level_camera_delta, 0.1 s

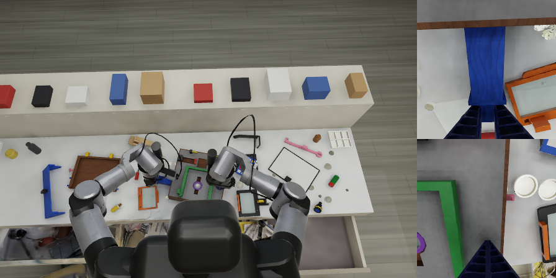R 59 1273 346, -2 100 1, 98 2 -18, 2. L -247 1317 402, 0 100 0, -20 0 -98, 16. Camera 1341, 1 91 42, 100 -1 0

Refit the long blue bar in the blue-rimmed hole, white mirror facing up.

R502501498500500499501 L487501503500499500484
